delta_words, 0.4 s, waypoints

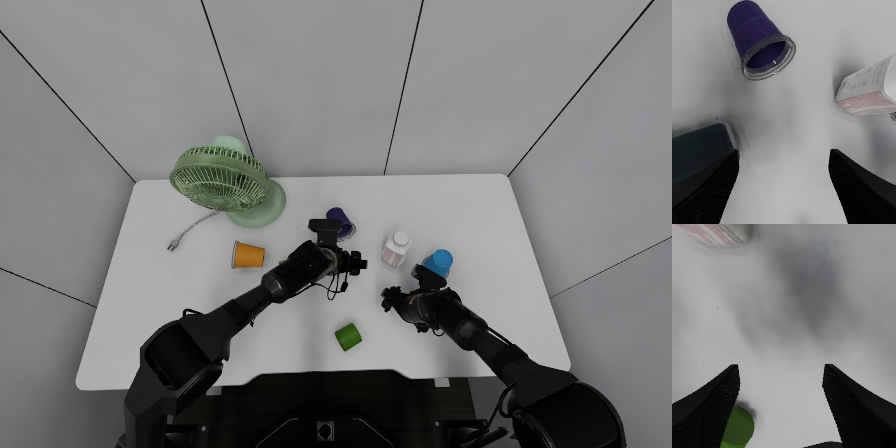R 169 819 207, -14 96 22, 84 23 -48, 68. L 19 777 313, 25 90 36, 97 -21 -16, 76. Camera 885, 1 88 47, 100 -2 0

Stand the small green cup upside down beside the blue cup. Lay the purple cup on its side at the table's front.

R left 61 up 3 near 30 tipnear 26 cw 13 tipleft 14 close 1 L left 15 down 3 away 86 tipaway 4 ccw 21 tipright 10 open 1
